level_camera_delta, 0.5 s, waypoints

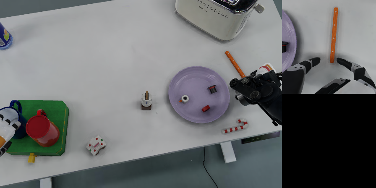R 351 908 425, -26 90 33, 86 6 51, 33, tips -8 104 205, -9 160 209, -16 119 145, -37 124 145, -55 128 144. L -337 765 187, -3 97 25, 51 -20 83, 33, tips -16 117 185, -11 178 186, 1 134 131, 21 141 129, 39 150 128. Camera 948, 0 93 37, 100 0 0

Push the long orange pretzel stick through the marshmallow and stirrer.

R506503503500503500497m500500500 L500500500500500500504i500499500
